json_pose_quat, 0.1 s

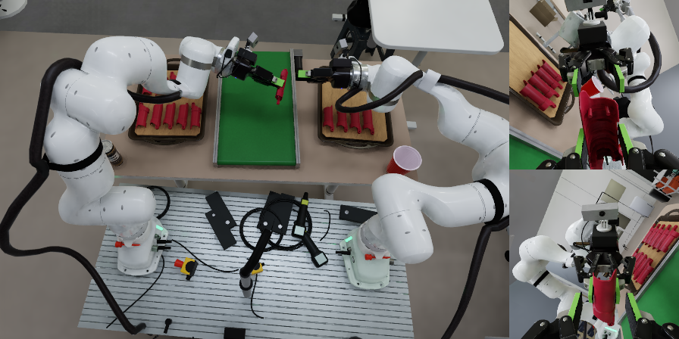R 473 -136 248, -1 100 0, 50 1 -86, 57. L 448 -69 232, -30 -94 -17, -50 0 87, 40. Camera -274 3 1085, 42 0 -91, 4 -100 1
{"right": {"position": [0.473, -0.136, 0.248], "rotation": [0.685, -0.680, -0.188, -0.181], "gripper": 0.057}, "left": {"position": [0.448, -0.069, 0.232], "rotation": [0.640, 0.704, -0.302, 0.059], "gripper": 0.040}}

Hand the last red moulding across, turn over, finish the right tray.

{"right": {"position": [0.474, -0.108, 0.244], "rotation": [0.700, -0.665, -0.192, -0.177]}, "left": {"gripper": 0.000}}
